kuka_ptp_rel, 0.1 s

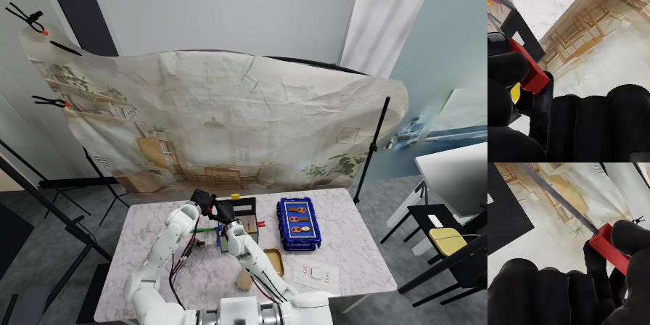R joints -73 -90 52 -108 -55 30 9, 492 122 399, 23 95 -20, -97 21 -10, 15, tips -10 -145 194, -1 -159 185, -30 -137 94, -13 -136 82, 2 -128 80. L joints 44 -53 -65 -121 54 -5 -69, 491 131 431, 10 -9 -99, 98 -16 11, 16, tips -28 154 183, -18 167 177, -29 139 86, -18 136 76, 1 131 70. Camera -122 -17 1337, 70 -4 -71, -8 -100 -2

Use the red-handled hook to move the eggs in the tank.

R: GRIP(0.0)
L: PTP_REL {A1 0.06, A2 0.05, A3 -0.06, A4 -0.03, A5 0.00, A6 0.03, A7 0.01}
L: GRIP(0.0)
